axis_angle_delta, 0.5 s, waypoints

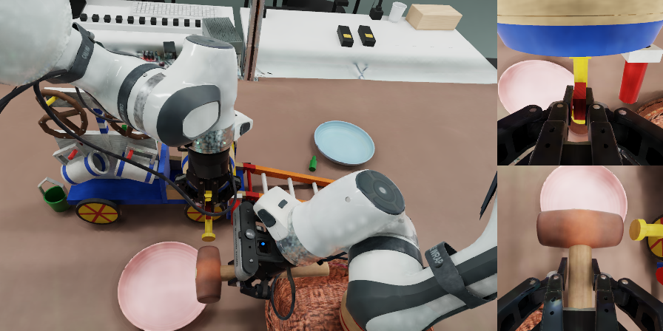R 157 119 121, 10 45 -89, 99 0 11, 30. L 283 172 158, -16 1 -99, -2 -100 -1, 12. Camera -107 182 745, 65 -14 -75, -9 -99 10

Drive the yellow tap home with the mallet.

right position: 2.8 -0.1 0.3; rotation: 0.32 0.59 -0.74 0.1; gripper: 0.0
left position: 1.2 0.0 -0.1; rotation: -0.27 0.73 0.63 0.4; gripper: 0.0
